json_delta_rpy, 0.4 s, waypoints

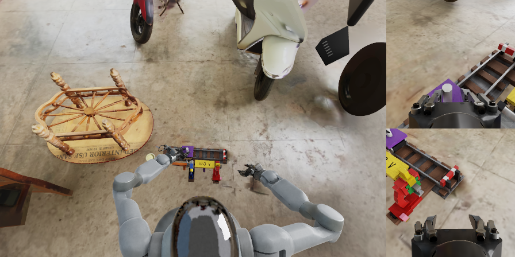R 463 -315 151, 47 33 -82, 57 -82 0, 64. L 615 70 113, 54 -54 -65, -71 -70 0, 35. Camera 46 17 1541, 47 1 -88, 0 -100 -1

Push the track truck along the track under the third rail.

{"right": {"rotation": {"roll": 0.0, "pitch": 0.1, "yaw": 0.0}, "grip": 0.67}, "left": {"position": {"x": -5.6, "y": -59.0, "z": 0.0}, "rotation": {"roll": -0.2, "pitch": 0.2, "yaw": -0.4}, "grip": 0.35}}
